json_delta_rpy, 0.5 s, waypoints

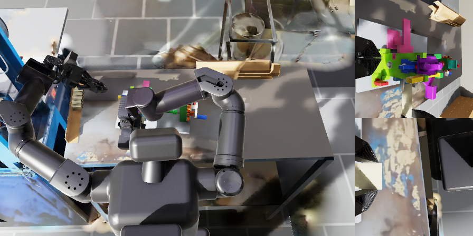R 304 103 103, 9 -1 -100, 11 99 0, 45. L 510 247 169, -10 -81 -57, -99 12 0, 0. Camera -323 -65 1276, 52 -1 -85, -2 -100 0

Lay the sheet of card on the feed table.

{"right": {"position": {"x": 14.4, "y": -2.6, "z": -0.7}, "rotation": {"roll": -0.1, "pitch": 0.0, "yaw": -0.1}, "grip": 0.33}, "left": {"position": {"x": -0.1, "y": 0.0, "z": -0.1}}}
